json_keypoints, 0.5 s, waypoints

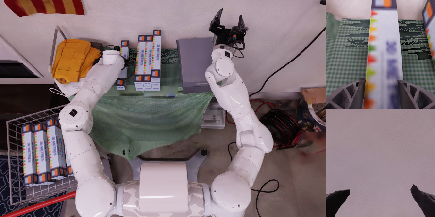R 690 -270 379, 95 -25 16, -20 -94 -29, 88. L 692 231 39, 56 0 -83, 0 -100 0, 38. Camera 18 1 1024, 38 0 -93, 0 -100 0
{"right": {"points": [575.5, -239.5, 360.1, 700.7, -219.3, 395.1, 679.6, -319.9, 363.5]}, "left": {"points": [625.3, 230.8, 138.6, 692.1, 202.2, 38.9, 692.1, 259.7, 39.0]}}

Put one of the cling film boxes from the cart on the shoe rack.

{"left": {"points": [625.2, 230.0, 138.5, 691.9, 191.3, 38.8, 692.2, 268.4, 38.9]}}
